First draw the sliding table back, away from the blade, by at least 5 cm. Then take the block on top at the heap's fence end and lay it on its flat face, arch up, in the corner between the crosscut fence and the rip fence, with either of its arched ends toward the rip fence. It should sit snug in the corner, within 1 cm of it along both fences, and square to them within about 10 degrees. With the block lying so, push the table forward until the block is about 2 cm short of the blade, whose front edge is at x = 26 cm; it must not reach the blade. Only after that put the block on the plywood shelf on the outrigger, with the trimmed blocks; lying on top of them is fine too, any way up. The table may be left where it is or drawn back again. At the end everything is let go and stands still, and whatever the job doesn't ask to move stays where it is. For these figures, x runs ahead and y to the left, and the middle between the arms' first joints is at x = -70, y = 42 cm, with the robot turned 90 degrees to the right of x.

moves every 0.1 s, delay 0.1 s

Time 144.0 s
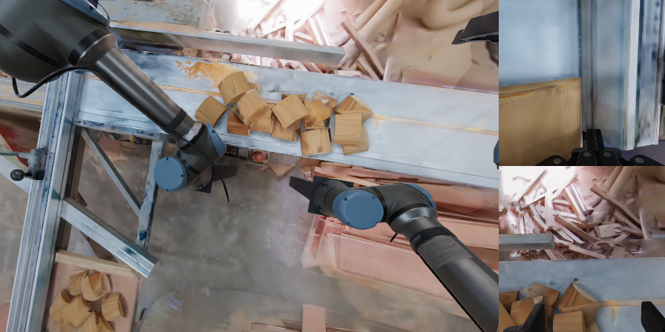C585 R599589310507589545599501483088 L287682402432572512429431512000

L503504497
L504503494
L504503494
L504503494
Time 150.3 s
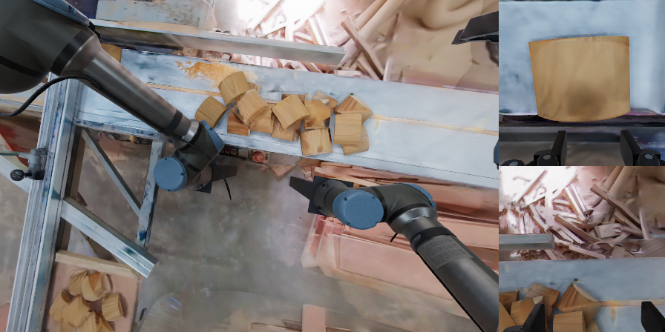C585 R599589310507589545599501483088 L310672397501600503401500516051

L503511505506498499500
L504511505506498499500
L504511505506498499500
L504512504506498499500
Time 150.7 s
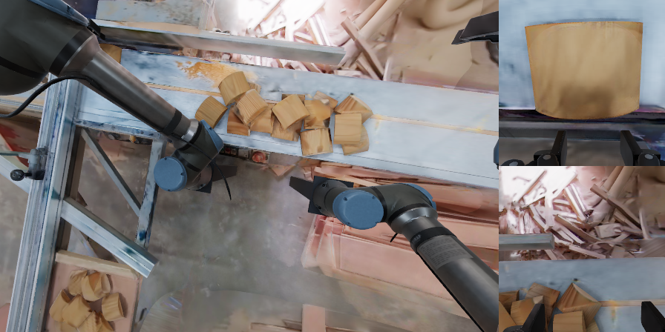C585 R599589310507589545599501483088 L311677399501599511401500514051

L502512504505498499500
L502513503504498499500
L502514502
L501515500
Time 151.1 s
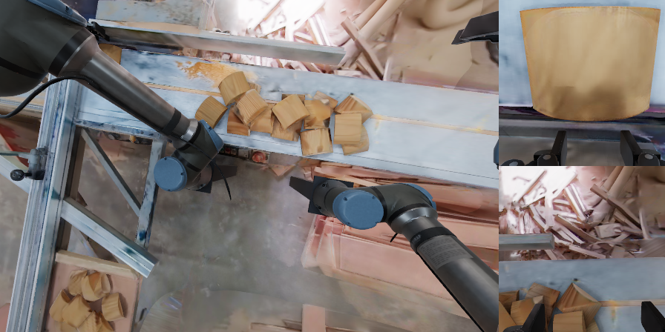C585 R599589310507589545599501483088 L312681400502599517401500512051

L501515500
L501515499
L500510494492500501500
L499505489483500502500
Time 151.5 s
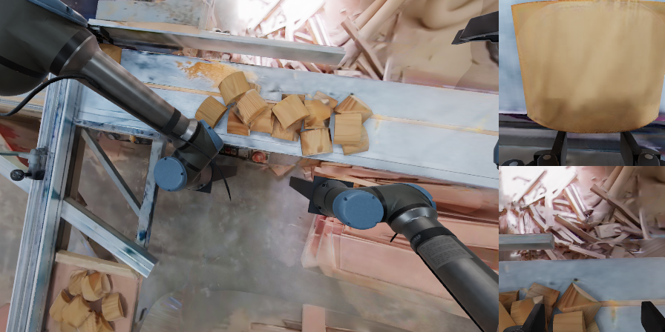C585 R599589310507589545599501483088 L312686400502599516401500511051

L496500486484494502500
L493500486491488501500
L493501487497485500500
L492499486498485500500
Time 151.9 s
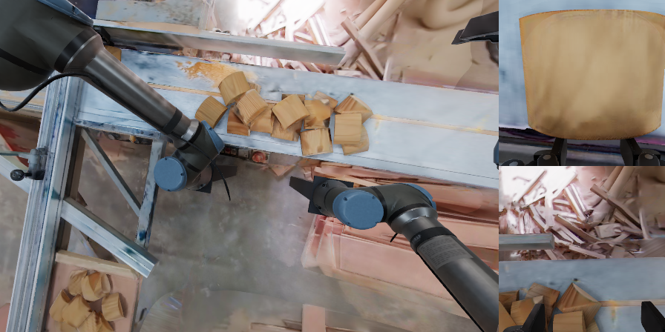C585 R599589310507589545599501483088 L311687396500600501400500502051

L493498485499485500500
L493498483500485500500
L494498483500485500500
L495499483500485500500
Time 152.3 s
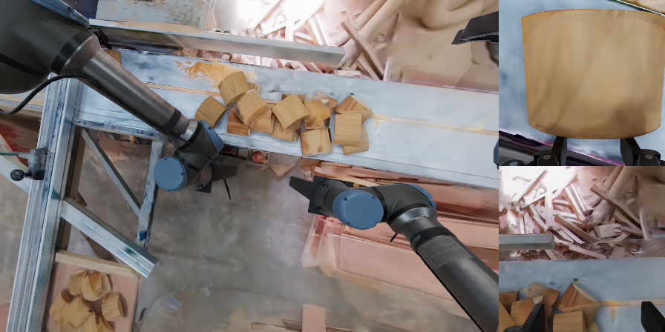C585 R599589310507589545599501483088 L308687391500600500401500484051

L496499483500484500500
L496499483500485500500
L497498483500485500500
L498498483500485500500
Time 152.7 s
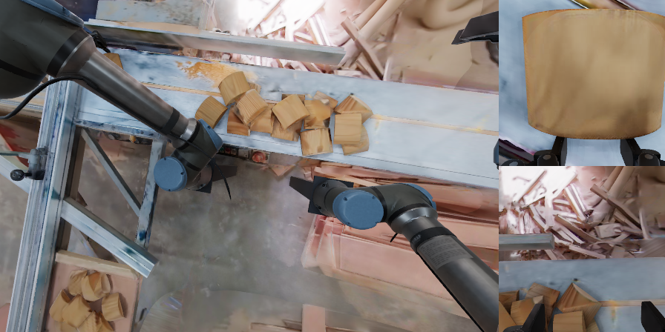C585 R599589310507589545599501483088 L307687385500600500406500465051

L499498482500484500500
L499499482500485500500
L500499482500485500500
L503499483500489501500
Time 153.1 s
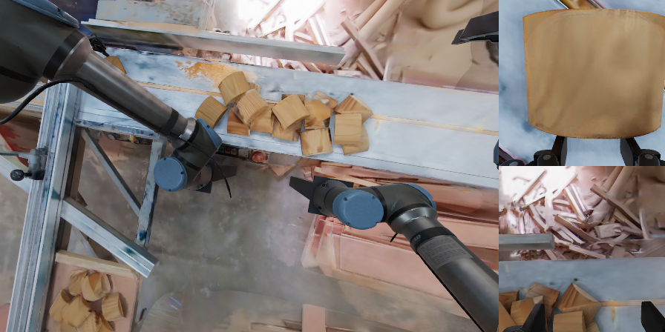C585 R599589310507589545599501483088 L307687379501600500414500448051

L507499484500493501500
L509498485500496500500
L508498485500496500500
L508498485500496500500
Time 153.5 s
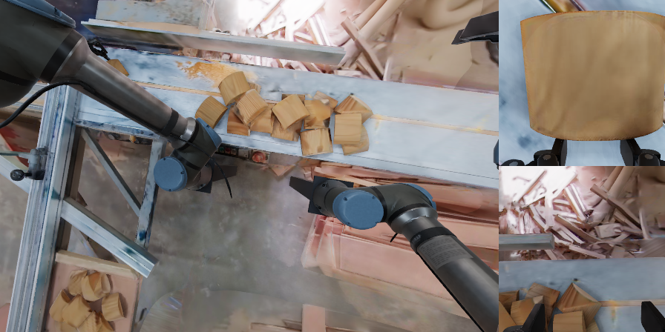C585 R599589310507589545599501483088 L309687374500600500420500441051

L509499485500496500500
L509499485500496500500
L508499486500497500500
L508499487
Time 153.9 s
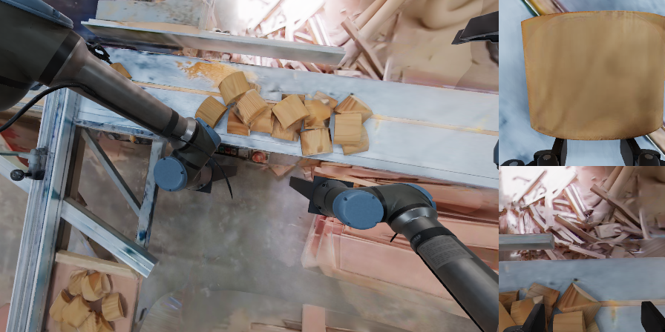C585 R599589310507589545599501483088 L313687369500600500423500437051

L509499487
L510499487
L511499486
L510499486
